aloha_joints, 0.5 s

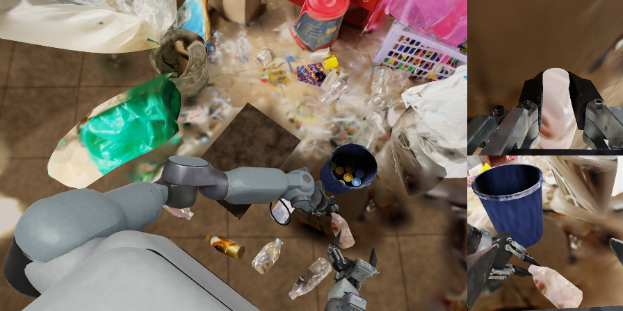R joints -103 65 29 110 21 -2 1, 377 -264 218, 89 13 -44, 14 -99 0, 101. L joints 29 -91 40 -42 -140 8 -27, 456 -209 24, 20 -58 -79, 68 -50 54, 22. Camera 141 6 1193, 23 17 -96, 59 -81 0
[0.511, -1.596, 0.702, -0.741, -2.439, 0.132, -0.472, 0.22, -1.804, 1.136, 0.505, 1.917, 0.363, -0.036, 0.019, 1.00]

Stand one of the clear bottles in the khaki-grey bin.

[0.636, -1.286, 0.698, -1.314, -2.312, -0.225, -0.499, 0.00, -1.804, 1.136, 0.505, 1.917, 0.363, -0.036, 0.019, 1.00]
